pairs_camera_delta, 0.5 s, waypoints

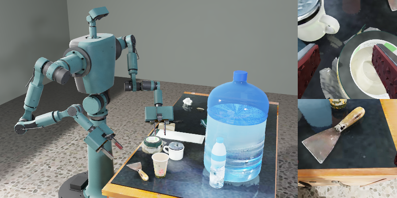R -156 248 1572, 73 68 -3, -36 35 -87, 86. L 59 179 1775, 3 91 -41, -100 2 -3, 44. Camera 871, 0 -94 -34

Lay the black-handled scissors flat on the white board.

R: rotation rx=+0.0 ry=+0.1 rz=-0.1 | L: position x=+65 y=-23 z=+108 rotation rx=+9.9 ry=-31.6 rz=-2.5 grip=+1
